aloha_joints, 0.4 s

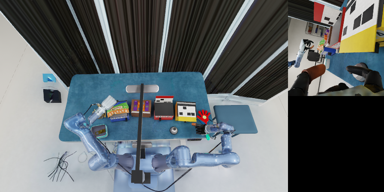R joints -2 -67 83 -78 100 70 -96, 291 -403 148, 49 85 -19, 14 -29 -95, 36, tips 2 98 116, -9 129 136, -13 79 74, -29 84 66, -47 88 59. L joints -64 -64 32 -89 74 82 7, 448 237 209, 18 -18 -97, 68 -69 25, 26, tips -2 102 113, 15 128 134, 23 76 91, 36 81 75, 55 88 71. Camera -86 -26 1383, 46 1 -89, -1 -100 -2
[-1.113, -1.119, 0.555, -1.548, 1.292, 1.431, 0.123, 0.25, -0.002, 0.102, 0.113, 0.015, 0.128, 0.134, 0.023, 0.076, 0.091, 0.036, 0.081, 0.075, 0.055, 0.088, 0.071, -0.042, -1.173, 1.445, -1.353, 1.745, 1.230, -1.668, 0.35, 0.002, 0.098, 0.116, -0.009, 0.129, 0.136, -0.013, 0.079, 0.074, -0.029, 0.084, 0.066, -0.047, 0.088, 0.059]

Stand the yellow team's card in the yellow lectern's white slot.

[-1.113, -1.119, 0.555, -1.548, 1.292, 1.431, 0.123, 0.29, -0.002, 0.102, 0.112, 0.015, 0.127, 0.134, 0.023, 0.076, 0.091, 0.036, 0.081, 0.075, 0.055, 0.088, 0.071, 0.040, -1.368, 1.423, -0.996, 1.898, 1.307, -1.608, 0.33, 0.002, 0.098, 0.116, -0.009, 0.129, 0.136, -0.013, 0.079, 0.074, -0.029, 0.084, 0.066, -0.047, 0.088, 0.059]
